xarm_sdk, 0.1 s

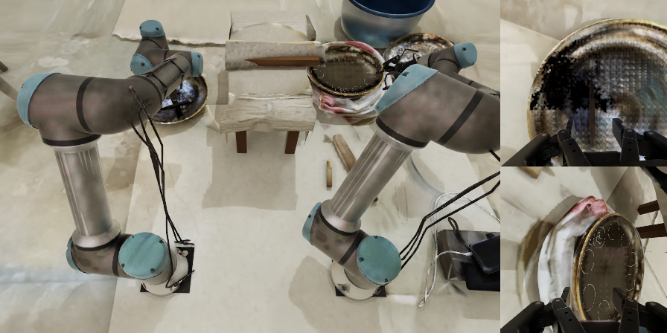R 706 -478 154, 47 41 -78, 61 49 63, 64. L 678 364 79, -1 0 -100, 93 38 -1, 59. Camera -175 19 986, 50 2 -87, 2 -100 -1
right.set_servo_cartesian([706.3, -478.5, 153.8, 141.2, -1.1, 129.6])
right.set_gripper_position(624)
left.set_servo_cartesian([677.7, 363.7, 79.2, -179.6, -0.3, 112.1])
left.set_gripper_position(574)

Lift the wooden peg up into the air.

right.set_servo_cartesian([706.4, -478.5, 154.0, 141.2, -1.0, 129.6])
right.set_gripper_position(629)
left.set_servo_cartesian([677.8, 363.7, 90.7, -179.7, -0.3, 112.1])
left.set_gripper_position(570)
